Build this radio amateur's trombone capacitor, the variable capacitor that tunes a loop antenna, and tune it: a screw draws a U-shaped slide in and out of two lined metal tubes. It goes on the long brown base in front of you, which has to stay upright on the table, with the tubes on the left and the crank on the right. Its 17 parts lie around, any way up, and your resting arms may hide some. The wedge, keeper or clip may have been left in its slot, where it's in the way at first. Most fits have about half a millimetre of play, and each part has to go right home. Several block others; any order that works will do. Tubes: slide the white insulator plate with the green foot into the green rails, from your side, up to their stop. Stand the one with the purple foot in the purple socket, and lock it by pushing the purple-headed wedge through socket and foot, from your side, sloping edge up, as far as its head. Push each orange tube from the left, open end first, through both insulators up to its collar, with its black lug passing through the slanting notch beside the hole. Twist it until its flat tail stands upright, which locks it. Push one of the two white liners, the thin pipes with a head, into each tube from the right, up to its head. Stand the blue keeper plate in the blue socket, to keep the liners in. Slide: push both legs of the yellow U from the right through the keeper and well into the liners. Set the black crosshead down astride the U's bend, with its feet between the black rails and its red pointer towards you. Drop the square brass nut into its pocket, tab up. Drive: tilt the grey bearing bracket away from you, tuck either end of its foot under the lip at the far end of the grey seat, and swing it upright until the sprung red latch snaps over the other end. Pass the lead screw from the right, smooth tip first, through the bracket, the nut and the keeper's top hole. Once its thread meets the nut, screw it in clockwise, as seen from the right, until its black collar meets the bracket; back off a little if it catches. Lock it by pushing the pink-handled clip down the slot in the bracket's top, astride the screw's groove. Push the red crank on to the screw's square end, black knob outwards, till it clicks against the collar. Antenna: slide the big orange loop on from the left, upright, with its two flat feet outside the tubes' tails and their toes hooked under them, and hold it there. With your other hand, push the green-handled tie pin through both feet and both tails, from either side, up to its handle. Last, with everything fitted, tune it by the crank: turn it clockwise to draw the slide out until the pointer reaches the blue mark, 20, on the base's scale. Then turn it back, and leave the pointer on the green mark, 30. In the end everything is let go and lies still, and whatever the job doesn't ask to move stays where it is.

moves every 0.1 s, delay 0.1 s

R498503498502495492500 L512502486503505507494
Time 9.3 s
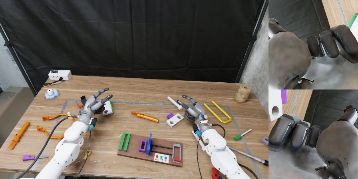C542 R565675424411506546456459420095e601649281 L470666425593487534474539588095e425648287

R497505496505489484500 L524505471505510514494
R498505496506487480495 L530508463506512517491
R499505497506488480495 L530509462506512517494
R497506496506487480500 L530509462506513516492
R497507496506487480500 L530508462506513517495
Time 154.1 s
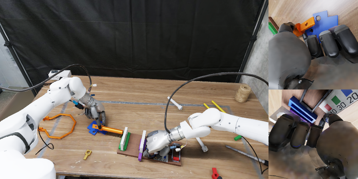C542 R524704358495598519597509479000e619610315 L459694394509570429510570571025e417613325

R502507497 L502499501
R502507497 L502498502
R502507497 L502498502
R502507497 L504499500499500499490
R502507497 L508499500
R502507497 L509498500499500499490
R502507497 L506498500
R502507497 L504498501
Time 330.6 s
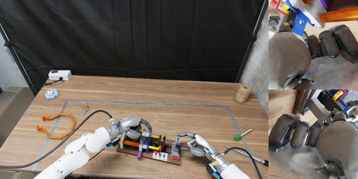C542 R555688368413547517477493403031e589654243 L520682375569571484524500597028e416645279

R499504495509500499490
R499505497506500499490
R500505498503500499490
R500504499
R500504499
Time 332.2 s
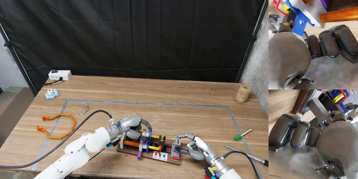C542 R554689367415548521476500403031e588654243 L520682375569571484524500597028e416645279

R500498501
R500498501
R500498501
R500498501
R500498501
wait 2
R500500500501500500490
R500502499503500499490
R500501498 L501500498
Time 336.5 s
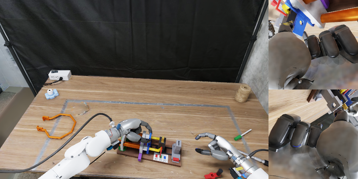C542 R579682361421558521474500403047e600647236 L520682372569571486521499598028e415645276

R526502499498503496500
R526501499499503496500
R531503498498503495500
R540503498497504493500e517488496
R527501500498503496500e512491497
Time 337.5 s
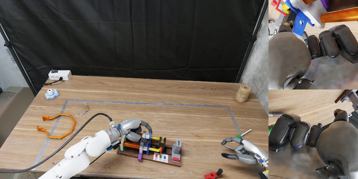C542 R608685358436573523464498407047e610640233 L520682372569571486521499598028e415645276

R531503498498503494500
R539503498498504493500
R526501499499503496500
R526502499498503496496
R531503498498503494500
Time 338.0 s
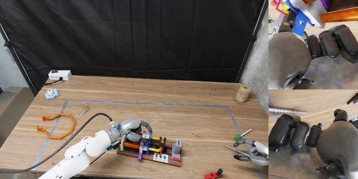C542 R620688356443579522461497408047e613638234 L520682372569571486521499598028e415645276

R540502498498505493500
R526500500499503496500
R526500500499503496500
R532502499498504494500
R539502499498504493500
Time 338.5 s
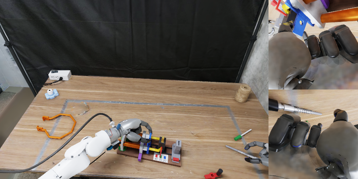C542 R634689354451585521456497410046e616635235 L520682372569571486521499598028e415645276

R526500501499503496500
R526500501499503496500
R532501500499504495500
R537501500499504494500
R526499501500503496500e509492505
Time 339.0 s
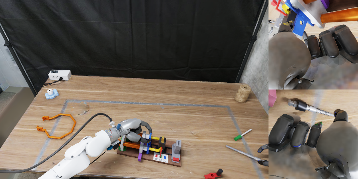C542 R650692352462590519451498413046e620632237 L520682372569571486521499598028e415645276

R521499502500502496500e508492504
R519501500499502497500
R517503499499502497500
R514501501500502498500
R512499502500502498500
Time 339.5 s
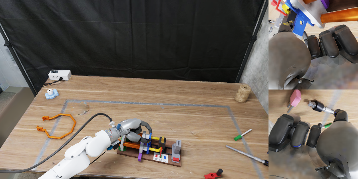C542 R659693351467593518448499414046e623630239 L520682372569571486521499598028e415645276

R510498502
R509497502500501499500
R509498502500501498500
R509498502
R509498502
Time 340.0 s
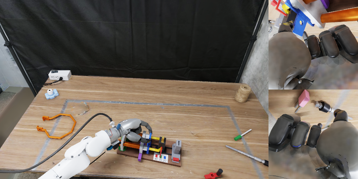C542 R663693351470594517447499415046e625629240 L520682372569571486521499598028e415645276

R506498502
R502498503
R500498503
R500498503
R500498503
R500498503
R500498503
R500499502
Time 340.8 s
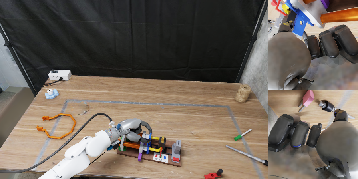C542 R665693351470594517447499415046e625628242 L520682372569571486521499598028e415645276

hold
R499499501
R499498501
R500498502
R501499501
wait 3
R497509502
R494517502
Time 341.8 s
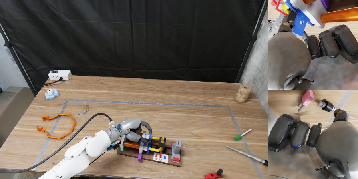C542 R665693351471594518447500415046e625629242 L520682372569571486521499598028e415645276

R491521501
R493516500
R495512502
R496511502
R495510502
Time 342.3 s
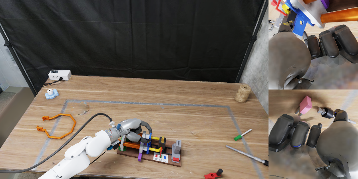C542 R662701352471594518447500415046e624631244 L520682372569571486521499598028e415645276

R495509501
R496508501
R497507501
R497506501500499500490
R497506501500499500490
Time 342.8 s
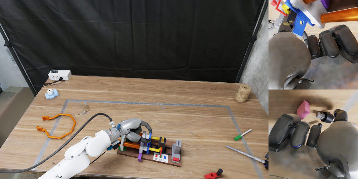C542 R661704352471594518447500415040e623632245 L520682372569571486521499598028e415645276

R498504501500500500479
R499501501500500500484
R499500501500500500494
hold
hold
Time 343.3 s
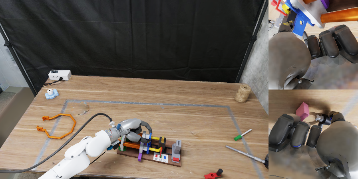C542 R661705353471594518447500415021e623632246 L520682372569571486521499598028e415645276

hold
R499501500500500500482
R499501500500500500482
R500501500500500500482
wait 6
R499486500
R498472500
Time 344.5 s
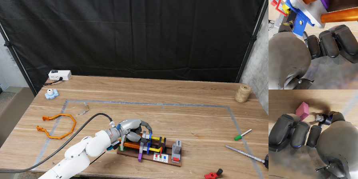C542 R660704353470594517447499415021e623632244 L520682372569571486521499598028e415645276

R486467500503497499490
R475471500505495499490
R465482498505494499490
R464487498505494499490
R463489498506494499490
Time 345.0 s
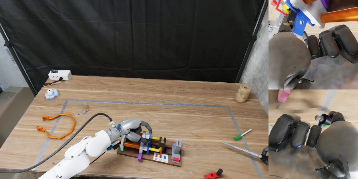C542 R648693353471593521454505411021e621631236 L520682372569571486521499598028e415645276

R464489499506494500490
R463489499506493500490
R463489500505493499490
R476494499503496499490
R475493500504496500490
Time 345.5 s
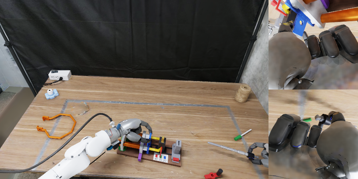C542 R632689353470592525464514408021e616633230 L520682372569571486521499598028e415645276

R470492499505495500490
R462490499505493500490
R475494499503495500490e498498494
R477494500503496500490
R475494499504496499490
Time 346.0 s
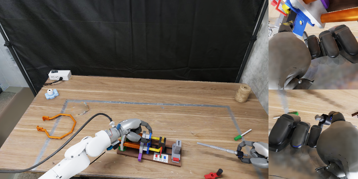C542 R620686354469591529471520406021e613634227 L520682372569571486521499598028e415645276

R473493500504495500490
R478495499503496500490
R483499500502498500490
R486502501
R489504501501499500490
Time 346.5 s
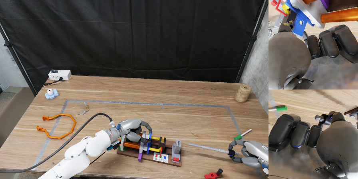C542 R610685354468590531477524406021e611635226 L520682372569571486521499598028e415645276

R492503501
R493501502
R492501501
R492501502501499501490
R494501502
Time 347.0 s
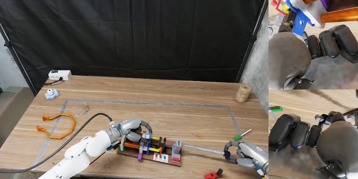C542 R606687354468589531478525406021e610636226 L520682372569571486521499598028e415645276

R497500501
R499499501
R500498501
R499498501
R499498501
R500498500
R500498501
R500498501
R500498501
R500498501
R500498501
R500498500
hold
R496497500
R493496499501499500490
R492498499
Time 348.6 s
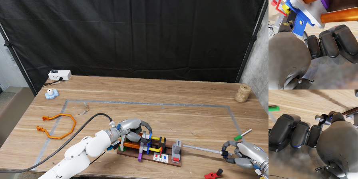C542 R604687355467589532478525406021e610636226 L520682372569571486521499598028e415645276

R492500499
R491500500
R490500501
R485501502
R480501502
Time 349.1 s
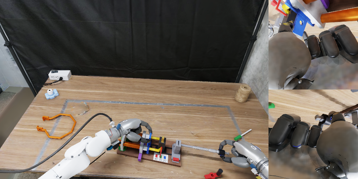C542 R601686355468589532479526406021e608637225 L520682372569571486521499598028e415645276

R478500502
R481500502
R485500501
R491500500
R492500500
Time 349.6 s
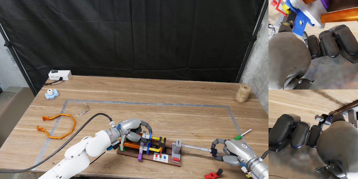C542 R593687357467589532479526406021e605639224 L520682372569571486521499598028e415645276

R492500501
R491500501
R491500501
R492500501
R493500501
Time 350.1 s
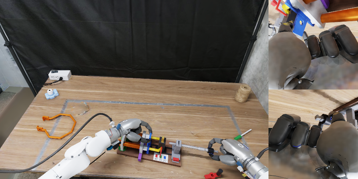C542 R589687358467589532479526406021e603640224 L520682372569571486521499598028e415645276

R496500500
R498500500
hold
hold
R496501500
R494502501
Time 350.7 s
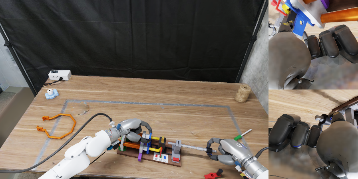C542 R588687358467589532479526406021e603640224 L520682372569571486521499598028e415645276

R493502501
R493501501
R492500501
R491500501
R494500501
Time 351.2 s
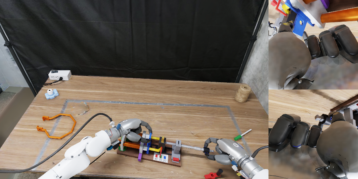C542 R584687359467589532479526406021e601641224 L520682372569571486521499598028e415645276

R494500501
R494500501
R492500501
R494500500
R494500500
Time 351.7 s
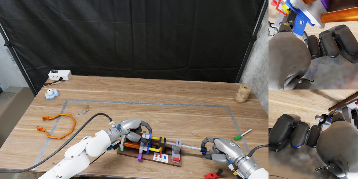C542 R582687359467589532479526406021e600642224 L520682372569571486521499598028e415645276

R493501501
R492501501
R491500501
R494500501
R494500501
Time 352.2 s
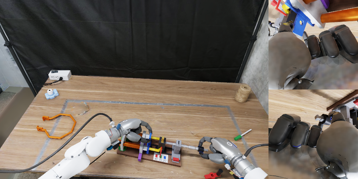C542 R579687360467589532479526406021e599642224 L520682372569571486521499598028e415645276

R493500501
R491500501
R491500501
R494500500
R494500500
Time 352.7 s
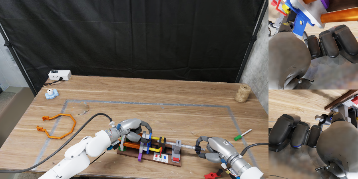C542 R576687361467589532479526406021e597643224 L520682372569571486521499598028e415645276

R493500501
R491500501
R491500501
R494500501
R494500501
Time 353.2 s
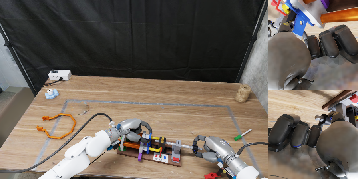C542 R572687361467589532479526406021e596644224 L520682372569571486521499598028e415645276

R493500501
R492500501
R492500501
R492500501
R492500501
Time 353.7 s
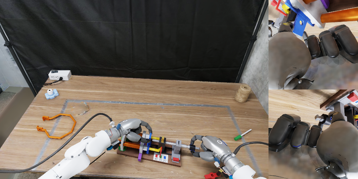C542 R570687362467589532479526406021e595644224 L520682372569571486521499598028e415645276

R492500501
R492500500
R492500500
R494500500
R497500500
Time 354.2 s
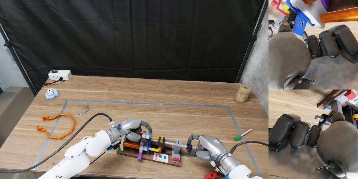C542 R566687363467589532479526406021e593645224 L520682372569571486521499598028e415645276

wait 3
R497500500
R495500500
R494500501
R493500501
R493500501
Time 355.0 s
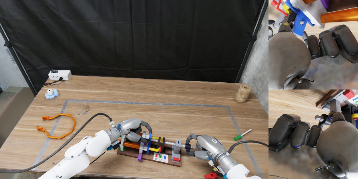C542 R564687363467589532479526406021e592646225 L520682372569571486521499598028e415645276

R494500501
R494500501
R494500501
R496500500
R498500500
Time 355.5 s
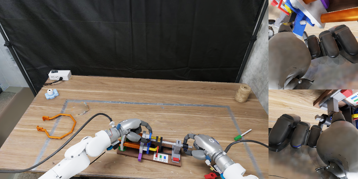C542 R562687363467589532479526406021e591646225 L520682372569571486521499598028e415645276

hold
hold
R499500499500500500514
hold
R499500499500500500521
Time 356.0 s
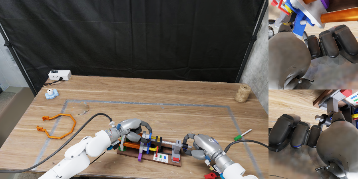C542 R562687364467589532479526406027e591646225 L520682372569571486521499598028e415645276

R500501499499500500510
R501501498499500500508
R502500498500500500505
R506491496
R510482493
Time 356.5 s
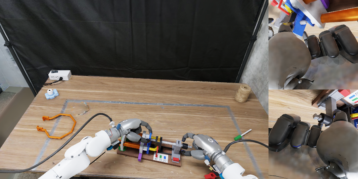C542 R561686363466589531479525406039e592645224 L520682372569571486521499598028e415645276

R514480490499500496500
R517483487498499493500
R518493485497497488500
R519502484497496484500
R519510482496495480500
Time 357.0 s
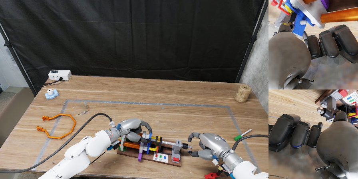C542 R566680357476593528485525404040e595642220 L520682372569571486521499598028e415645276

R519512481495494479500
R518512481495494479500
R518512482495494479500
R517513481495493479500
R517512482495493478500
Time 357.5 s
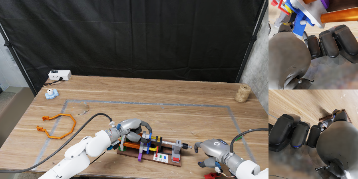C542 R575686347512598517505516401040e603636218 L520682372569571486521499598028e415645276

R517512481495493478500
R514512481495493479500
R514514480495494480500
R513514480495493480500
R506509487496495488500e510492502
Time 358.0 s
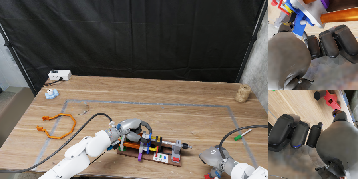C542 R584692339543589511518504402040e608631218 L520682372569571486521499598028e415645276

R499503495498498497500
hold
hold
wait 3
R506510500
R509518500500501500500
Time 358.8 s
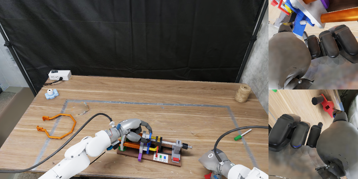C542 R584694337548587511521500402040e611630218 L520682372569571486521499598028e415645276

R510520499
R507516499
R506513500
R505511500
R504509500
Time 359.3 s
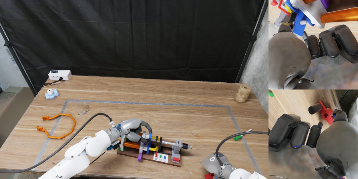C542 R588701337549587510520500402040e610630218 L520682372569571486521499598028e415645276

R503506501
R503506501
R503506502
R503507501
R502505501
